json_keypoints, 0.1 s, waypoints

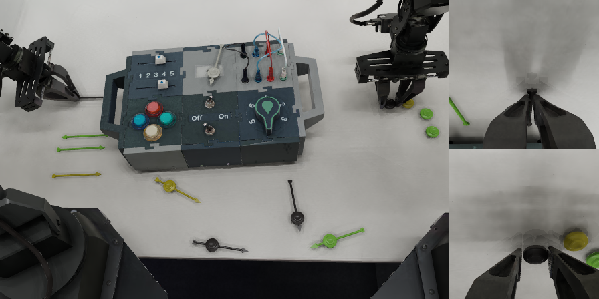R 321 -236 23, -19 -1 -98, 6 -100 -1, 22. L 354 391 17, 1 -40 -92, 100 4 -1, 2. Camera -105 6 706, 44 9 -90, 3 -100 -8
{"right": {"points": [344.3, -235.1, 141.1, 319.7, -214.8, 23.5, 322.2, -257.0, 23.2]}, "left": {"points": [352.9, 438.7, 126.9, 365.4, 391.2, 16.9, 343.1, 390.3, 17.0]}}

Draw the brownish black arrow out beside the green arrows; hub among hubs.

{"right": {"points": [345.5, -236.2, 130.5, 322.8, -217.0, 12.6, 325.1, -256.4, 12.3]}, "left": {"points": [349.8, 440.5, 125.7, 361.0, 392.7, 15.7, 341.1, 391.6, 16.0]}}
